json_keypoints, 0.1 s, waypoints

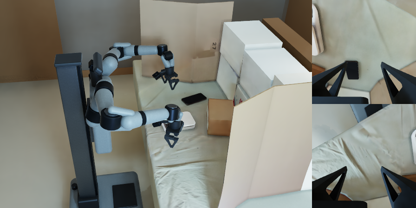R 386 -257 113, -1 0 -100, 43 90 -1, 89. L 462 262 118, 0 0 -100, -33 94 0, 89. Base. Camera 82 -1555 1242, 13 81 -56, 99 -16 0
{"right": {"points": [387.3, -257.1, 232.8, 362.4, -306.6, 113.2, 409.9, -208.1, 112.5]}, "left": {"points": [462.6, 261.6, 238.3, 444.1, 313.1, 118.3, 480.4, 210.1, 118.2]}, "base": [0.0, 0.0, 0.000]}

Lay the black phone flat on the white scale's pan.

{"right": {"points": [387.2, -256.4, 232.5, 361.8, -306.3, 113.2, 410.2, -208.6, 111.8]}, "left": {"points": [462.7, 262.1, 238.4, 444.6, 313.3, 118.3, 480.1, 210.1, 118.6]}, "base": [19.6, -1.0, 0.000]}
